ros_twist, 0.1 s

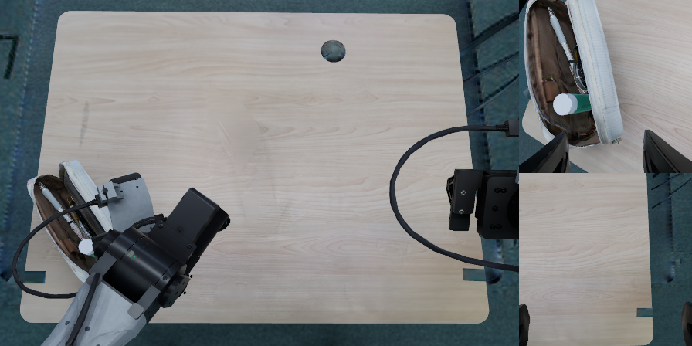R 279 -283 314, 47 -2 -88, -1 -100 2, 98. L 237 184 167, 34 45 -82, 39 -86 -31, 49. Camera 143 2 867, 26 -1 -96, 0 -100 2

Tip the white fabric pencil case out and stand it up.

right_twist: {linear: {x: 0.000, y: 0.000, z: 0.000}, angular: {x: 0.00, y: 0.00, z: 0.00}}
right_gripper: {position: 0.098}
left_twist: {linear: {x: -0.014, y: -0.014, z: -0.031}, angular: {x: 0.17, y: -0.07, z: 0.01}}
left_gripper: {position: 0.048}
